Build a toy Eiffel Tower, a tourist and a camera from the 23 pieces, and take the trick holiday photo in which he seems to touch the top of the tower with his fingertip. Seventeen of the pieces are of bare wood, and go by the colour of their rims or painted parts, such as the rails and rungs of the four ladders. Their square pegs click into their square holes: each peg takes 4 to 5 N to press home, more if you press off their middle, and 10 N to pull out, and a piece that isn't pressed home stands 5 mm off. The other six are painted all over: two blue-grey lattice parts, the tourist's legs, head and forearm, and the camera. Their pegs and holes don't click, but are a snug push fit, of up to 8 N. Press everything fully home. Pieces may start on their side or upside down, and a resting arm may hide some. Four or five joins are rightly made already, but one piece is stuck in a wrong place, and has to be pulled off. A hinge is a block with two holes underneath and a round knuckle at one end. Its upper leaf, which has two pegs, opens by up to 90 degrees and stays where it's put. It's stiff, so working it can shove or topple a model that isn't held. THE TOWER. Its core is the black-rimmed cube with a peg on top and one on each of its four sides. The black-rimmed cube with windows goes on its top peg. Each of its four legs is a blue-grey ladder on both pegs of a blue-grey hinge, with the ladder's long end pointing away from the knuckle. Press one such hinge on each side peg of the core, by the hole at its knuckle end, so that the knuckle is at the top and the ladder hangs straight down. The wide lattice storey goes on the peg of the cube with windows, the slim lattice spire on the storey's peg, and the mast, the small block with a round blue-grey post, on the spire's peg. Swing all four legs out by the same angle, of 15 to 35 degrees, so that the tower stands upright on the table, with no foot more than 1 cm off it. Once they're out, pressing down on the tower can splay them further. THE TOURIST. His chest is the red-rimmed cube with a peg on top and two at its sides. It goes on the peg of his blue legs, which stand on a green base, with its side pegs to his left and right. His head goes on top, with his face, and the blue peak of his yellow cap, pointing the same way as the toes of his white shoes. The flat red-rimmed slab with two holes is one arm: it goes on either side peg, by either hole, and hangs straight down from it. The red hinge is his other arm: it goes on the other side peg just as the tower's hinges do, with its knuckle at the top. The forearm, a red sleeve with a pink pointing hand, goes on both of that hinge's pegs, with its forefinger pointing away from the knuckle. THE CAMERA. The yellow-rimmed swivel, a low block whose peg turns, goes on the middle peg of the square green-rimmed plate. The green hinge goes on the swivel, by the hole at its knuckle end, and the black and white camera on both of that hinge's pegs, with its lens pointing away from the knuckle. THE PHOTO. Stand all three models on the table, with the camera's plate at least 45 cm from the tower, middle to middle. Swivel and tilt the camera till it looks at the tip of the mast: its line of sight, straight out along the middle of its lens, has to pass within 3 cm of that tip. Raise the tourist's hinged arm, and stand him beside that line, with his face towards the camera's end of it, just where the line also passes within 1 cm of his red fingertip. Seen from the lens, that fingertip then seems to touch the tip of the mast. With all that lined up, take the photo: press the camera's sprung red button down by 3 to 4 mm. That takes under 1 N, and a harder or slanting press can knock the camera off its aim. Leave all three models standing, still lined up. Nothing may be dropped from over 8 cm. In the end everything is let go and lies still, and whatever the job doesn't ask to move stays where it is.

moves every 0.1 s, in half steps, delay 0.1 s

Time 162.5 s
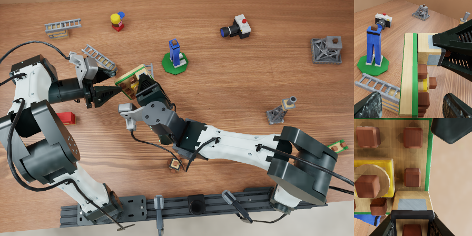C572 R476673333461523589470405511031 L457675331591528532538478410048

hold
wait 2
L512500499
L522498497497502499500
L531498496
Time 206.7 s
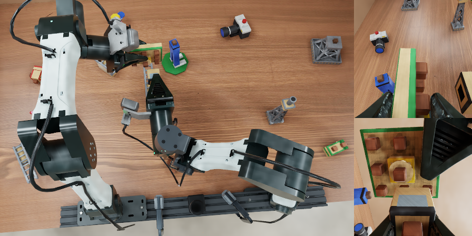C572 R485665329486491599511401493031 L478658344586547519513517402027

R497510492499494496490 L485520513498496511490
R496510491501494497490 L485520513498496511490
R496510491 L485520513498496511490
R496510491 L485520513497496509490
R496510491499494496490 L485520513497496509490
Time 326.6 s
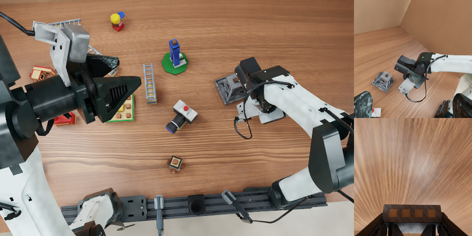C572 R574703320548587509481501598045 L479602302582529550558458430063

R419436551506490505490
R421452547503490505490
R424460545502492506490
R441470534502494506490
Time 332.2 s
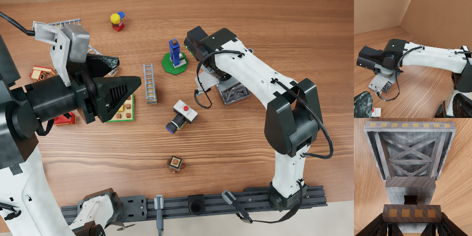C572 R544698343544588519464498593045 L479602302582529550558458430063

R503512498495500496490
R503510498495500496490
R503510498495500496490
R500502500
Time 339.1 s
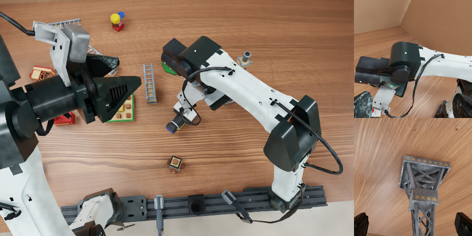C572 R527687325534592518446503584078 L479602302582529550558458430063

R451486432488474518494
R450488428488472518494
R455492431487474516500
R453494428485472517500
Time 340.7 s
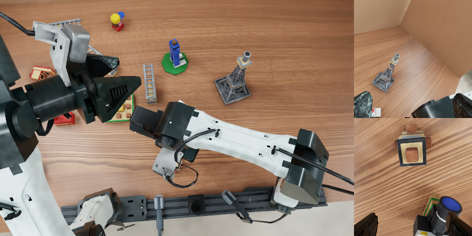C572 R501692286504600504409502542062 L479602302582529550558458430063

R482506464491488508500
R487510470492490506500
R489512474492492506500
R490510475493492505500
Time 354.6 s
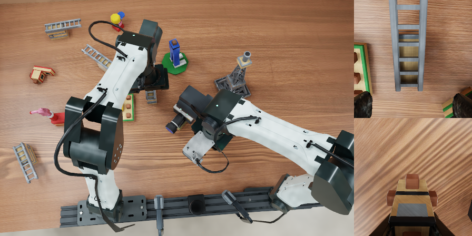C572 R523700295500600499424501565031 L477700335503600501599497510063

L493510497497498507500
L493510497497498507500
L493508497499498506500
L493508497499498506500
L493508497499498506500
L493508497499498506500
L493508497499498506500
L494506499
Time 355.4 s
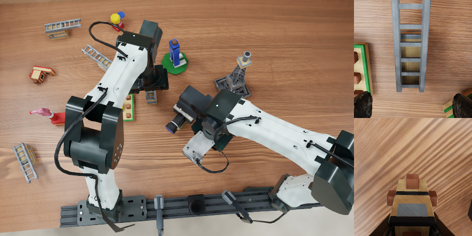C572 R523700295500600499424501565031 L476701335502600500599498511063

L497504499
L500504500
hold
L500504500
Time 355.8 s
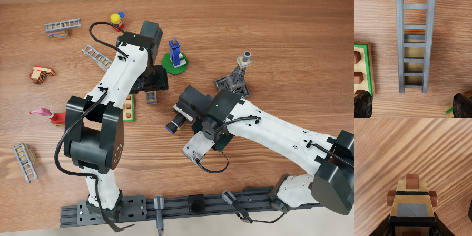C572 R523700295500600499424501565031 L476701335500600500599500511063

hold
hold
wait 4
L500514500
L499528498
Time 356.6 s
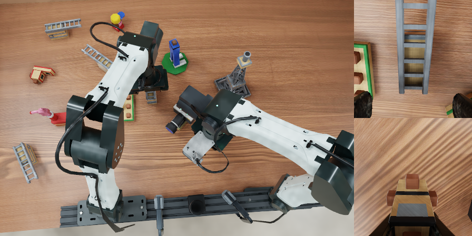C572 R523700295500600499424501565031 L476702335500600501599499511063

L498538494
L499538491
L498526494
L499520496
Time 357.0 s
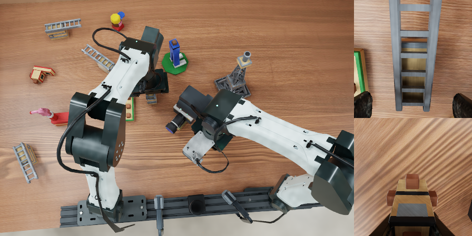C572 R523700295500600499424501565031 L476708335500600500599500511063

L499516498498500501500
L501518497
L499518496
L499514496
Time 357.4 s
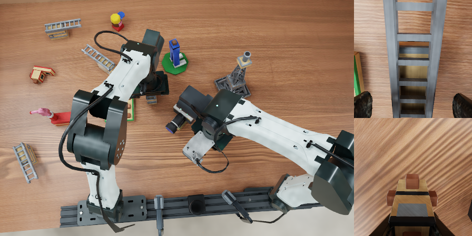C572 R523700295500600499424501565031 L476711335500600500599500511063

L498512497
L499512498
L499510498
L499506498
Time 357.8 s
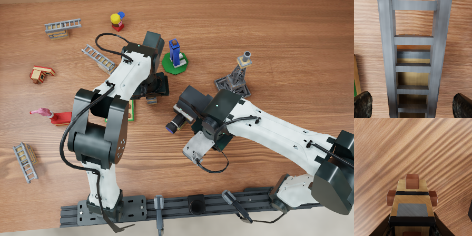C572 R523700295500600499424501565031 L476713335500600500599500511063

hold
hold
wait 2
L500500500500500500460
L500500500500500500460
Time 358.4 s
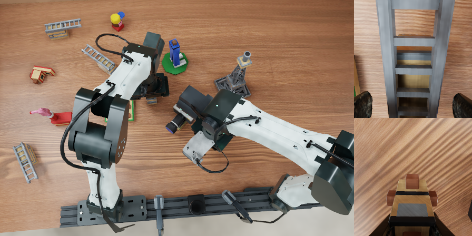C572 R523700295500600499424501565031 L476713335500600500599500511043

L499500498500500500474
L500500500500500500486
L500500500500500500486
L500500500500500500486
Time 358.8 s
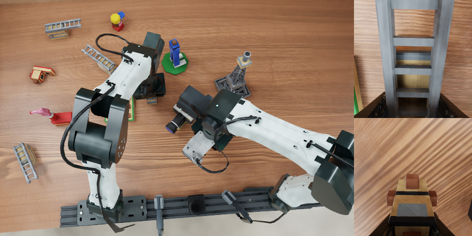C572 R523700295500600498424501565031 L476713335500600500599500511031

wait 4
R495486513503498498490
R491472526507498495490
R476450539513494498490
R461440546520492501490
R466432546526490502490
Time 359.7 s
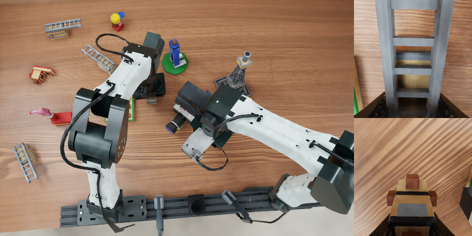C572 R521694298500600503423498564031 L476713335500600500599500511031

R473426545531488503490
R477432538531488503490
R481428540537488504490
R484420543543486506490
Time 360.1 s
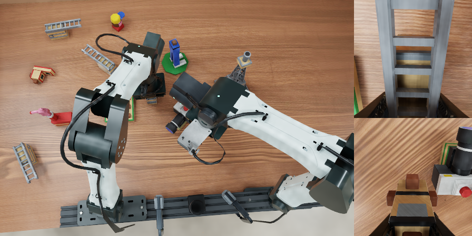C572 R519685304499599517420489559031 L476713335500600500599500511031

R496422539548486506490 L501474504503500501490
R505432535548488503490 L502450510506500498490
R515440529547490501490 L509424513507500495490
R523454523546492500490 L517402517510500490490
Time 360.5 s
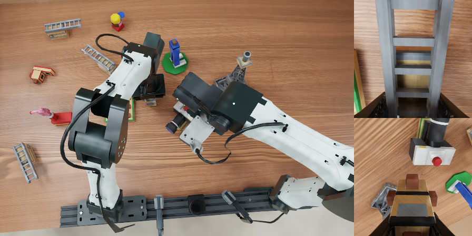C572 R519674309492592539418472549031 L476711332498600496599502511031

R526466516543494499490 L535388519515496483490
R530472511539496500490 L552384512516494477490
R527478508533498499490 L560390509515494473490
R529486504532498500490 L569394505514492468490
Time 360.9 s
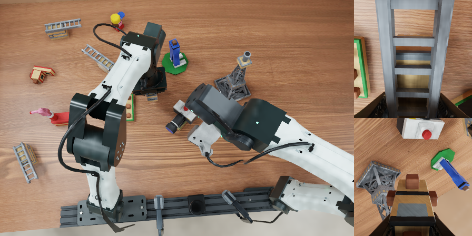C572 R524669311488580559418459539031 L481698333504600498599496513031

R530490501531500503490 L572396499510490466490
R533494499528500502490 L573398496510490466490
R537496494529502504490 L576396491509490464490
R542502488531502503490 L579394487507490461490
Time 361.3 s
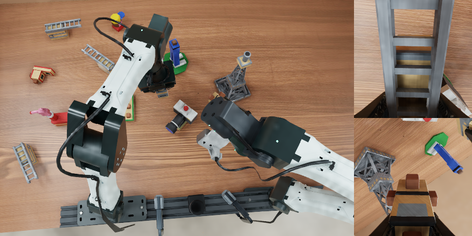C572 R529669310484571569419451533031 L488691332514599498598487517031

R541506486531502503490 L576398484505490462490
R549512483532506504490 L578398480504490461490
R556522478531508506490 L579398474503490459490
R556524478528508505490 L576400472502490460490
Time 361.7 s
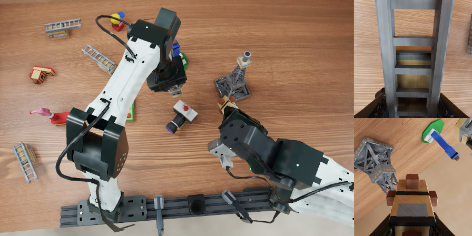C572 R537672306481559579422442524031 L499682329527596498594475523031

R553528478526508506490 L578398468500490458490
R551536475523510506490 L581398463499492457490
R545534476519510506490 L574404463498494458490
R520502491516512506490 L576410455492494457490
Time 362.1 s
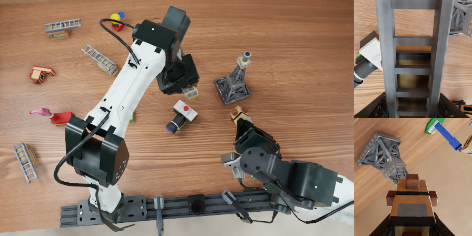C572 R545679300479549585424438517031 L509675324540592495588463529031

R497468502515514507490 L575414450489494456490
R489462505512512506490 L563424454491496462490
R486460507508510509490 L556430451488496465490
R487458509507508510490 L547440453487496467490
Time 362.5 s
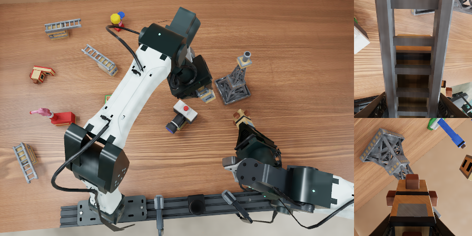C572 R544678300482545587424437517031 L518669320552585492581453534031

R486460507505506511490 L545446452487498470490
R485464506504504509490 L535450456489500474490
R489474505503504508490 L530454462491500477490
R492480503503504508490 L525460466494500477490
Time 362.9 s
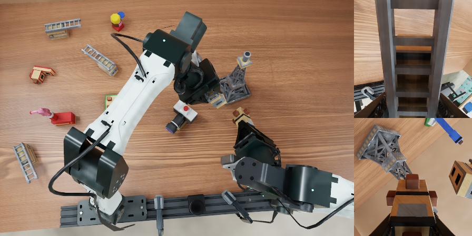C572 R544676300482545588424437517031 L523668315559580488577449539031

R495484503502502506490 L523462467494502480490
R495488503502502506490 L520462466494502480490
R495488503502502506490 L517462471497502482490
R494490502 L515464473497502482490
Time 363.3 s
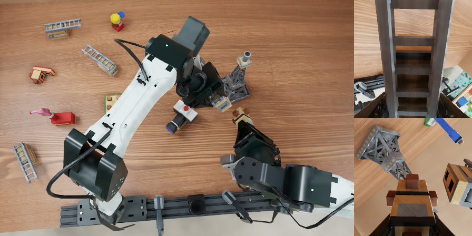C572 R544676300482545588425436517031 L526668313562577486574448542031

R494490502 L514466471497504482490
R495490503 L512466472497504482490
R495490503 L510464476499504484490
R494490502 L508460480501504484490
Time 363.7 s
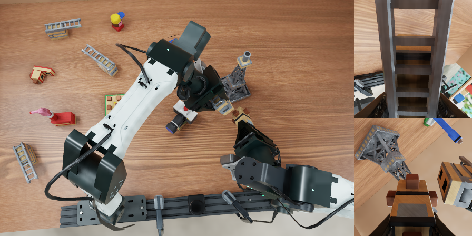C572 R543676300482544588425436517031 L527670312564575484573447544031

R494492502 L507458483503504486490
R494492502 L507458483503504486490
R494492502 L507458483504504488490
R495492503 L506458484504504488490
R495492503 L506458484504504488490
R494492502 L504458485505504487490
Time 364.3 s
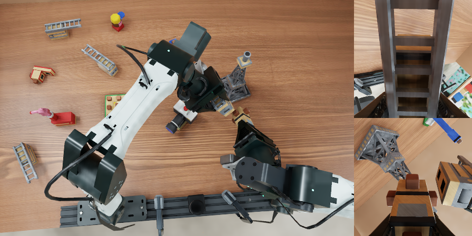C572 R543676300482544588426435517031 L527669311564575484573447544031

R496492501 L504458485505504487490
R496492501 L504458485504504488490
R497492502 L505460487504504488490
R497492502 L505460487504504488490
R497492502 L505460487504504488490
R497492502 L505460487504504488490
R497492502 L505460487504504488490
R494492502 L505460487504504488490
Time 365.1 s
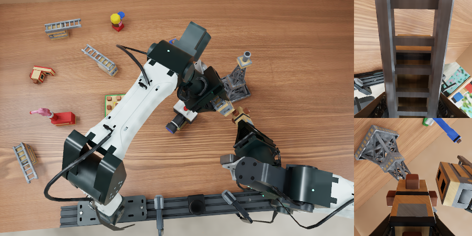C572 R543675300481544588426435517031 L527669311565575484573447543031

R494492502 L505464487504504488490
R494494502 L503472491503502491490
R494492502 L504486495
R496492501 L502496499
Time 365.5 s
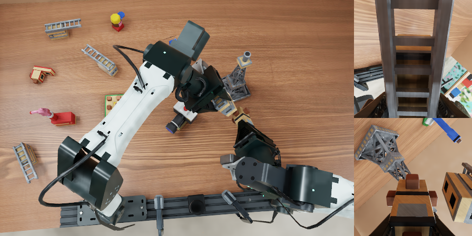C572 R543675300481544588426435517031 L528664310568572484570443542031

R497492502
R497492502
R497494502
R496496501
R494494502501500504490
R492492503502500506490
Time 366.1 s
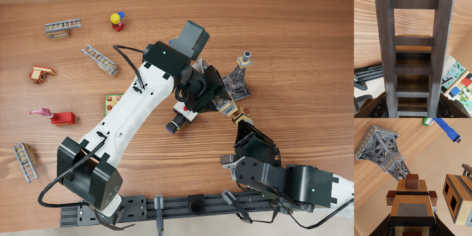C572 R543675300481544588426435517031 L528664310568571484570442542031

R490492502502500506490
R490494502503500505490
R490494502
R490494502502502503490
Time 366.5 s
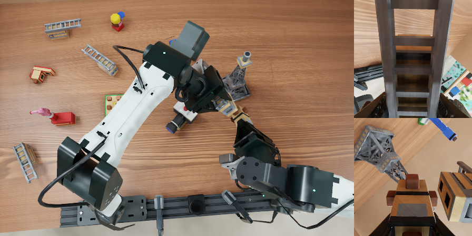C572 R542674300480542588428432516031 L528665310568571484570442542031

R492496503
R492496503
R494496502
R495494503
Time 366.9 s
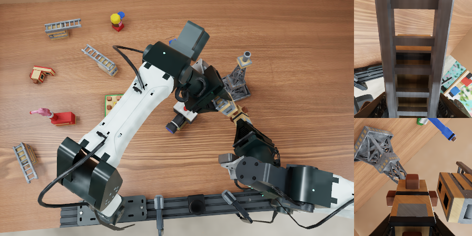C572 R542674300480542588428432516031 L528664309568571484570442542031

R495494503
R494494502
R495494503
R495494503
R495494503
R495494503
R495494503
R494494502
R495494503
R497494502
R497494502
R497494502
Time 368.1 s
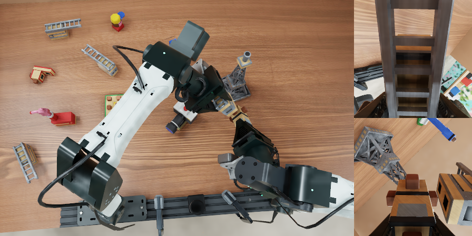C572 R542674301480542588428432516031 L528664309568571484570442542031

R498494501
R498494501
R498492501
R496488501
R496488501
R496488501
R498486501
R498486501
R498486501502502506490
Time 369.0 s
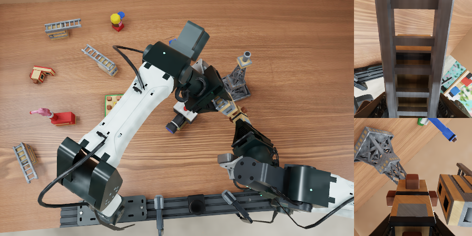C572 R542675301480542588428433516031 L528664309568571484570442542031

R496486501502502506490
R496486501
R497486502
R498486501
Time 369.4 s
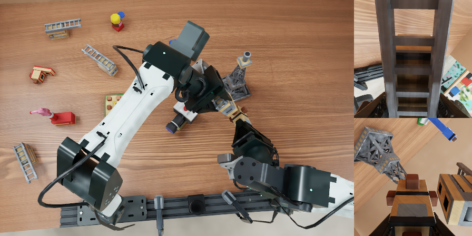C572 R542675301480542588428432517031 L528664309568571484570442542031

R498486501
R497486502
R497486502
R498486501
R498490501
R498494501501500502490
R498490501
R498486501502500503490
R498486501
R498486501
R498486501
R498486501
R498486501
R498488501
R498492501
R500496500
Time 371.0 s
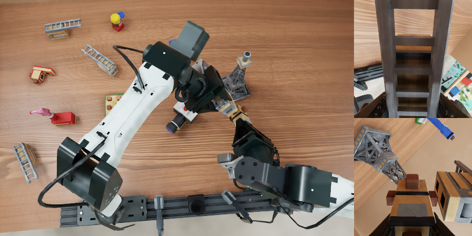C572 R542673301480542589429432516031 L528664309568571484570442542031

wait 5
R497498499
R496498501499500503490
R494496502501500504490
R492496503
R494496502501500504490
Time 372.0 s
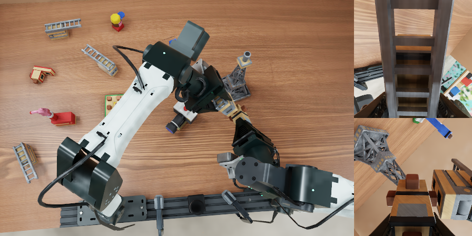C572 R541672301479540589431430515031 L528664309568571484570442542031

R494498502501500504490
R492496503
R492496503502500506490
R496502501501500502490
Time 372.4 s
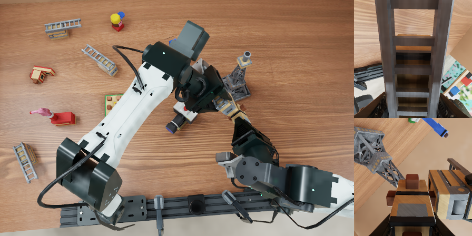C572 R540671301478539589433427515031 L528664309569571484570442541031

R500506500499500498490
R502506499
R502506499
R500506500
R500506500
R500506500
R500506500
R500506500
R500506500
R500506500
R500506500
R500506500
R500506500
R500506500
R496492501 L502506499
R490480502501500502490 L504510495498502501490
R487470502 L505514494497502502490
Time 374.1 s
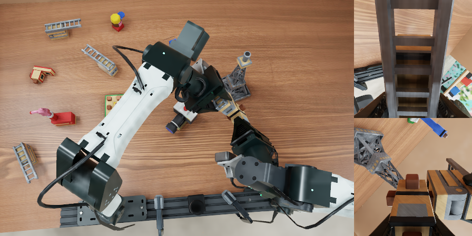C572 R539672301479540589431429515031 L528665310568572485570442542031

R486460500502500510490 L509514492494504502490
R486454500503500515490 L511518488493504500490
R484448499505500518490 L513522486491506501490
R486450500505500518490 L513522486491506501490
